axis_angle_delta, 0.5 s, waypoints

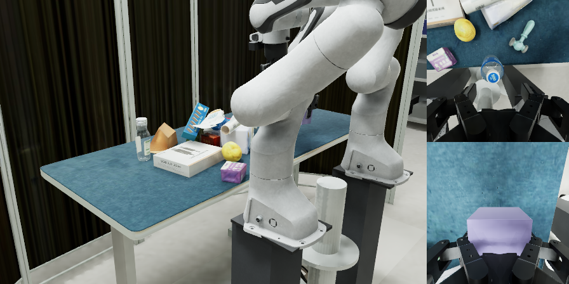R 363 -381 98, 1 14 -99, -100 -2 -1, 65. L 236 -55 277, 0 -11 -99, 2 -99 11, 70. Camera -605 1005 564, 69 -64 -34, -68 -74 0

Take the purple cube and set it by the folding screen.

right position: 0.4 -3.6 -3.1; rotation: -0.98 0.10 0.16 8.0; gripper: 6.5
left position: -0.3 0.3 -2.1; rotation: 0.99 -0.02 0.13 5.9; gripper: 6.3
